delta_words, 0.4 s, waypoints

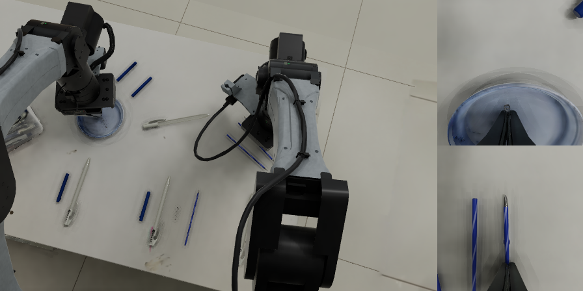R 90 799 297, -7 100 6, 69 0 72, 2. L -239 797 341, 0 100 -1, 100 0 7, 3. Camera 812, 0 95 32, 100 0 0

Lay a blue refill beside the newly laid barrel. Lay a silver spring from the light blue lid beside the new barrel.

R up 45 near 13 tipnear 1 cw 4 close 2 L right 1 up 47 near 8 cw 2 close 3
